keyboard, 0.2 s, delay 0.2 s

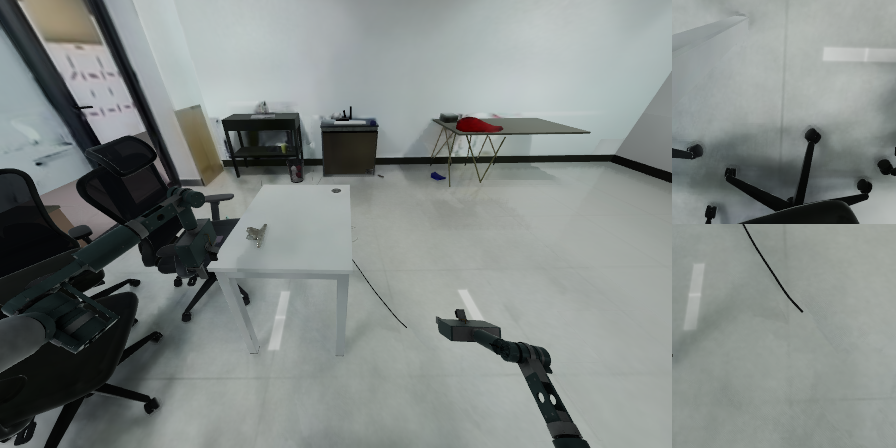R 407 770 483, -2 69 72, 100 4 -2, 80. L -458 580 580, 0 100 -1, 5 -1 -100, 80. Base. Camera 671, -1 57 82, 100 1 0

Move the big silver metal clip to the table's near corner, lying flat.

B 9 -3 0.0
